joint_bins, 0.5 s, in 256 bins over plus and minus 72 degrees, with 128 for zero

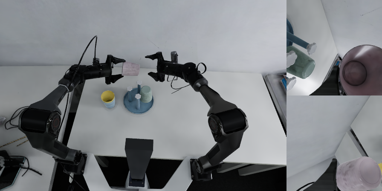R joints 18 98 -76 70 34 20, 422 -33 275, 52 74 -43, -45 -20 -87, 81. L joints -6 91 -65 -78 44 -10, 403 104 266, 54 -75 -39, 44 -15 88, 75. Camera -142 -15 900, 53 1 -85, 5 -100 2

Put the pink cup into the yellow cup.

122 130 132 133 140 84 189 128 125 124 160 131 133 173
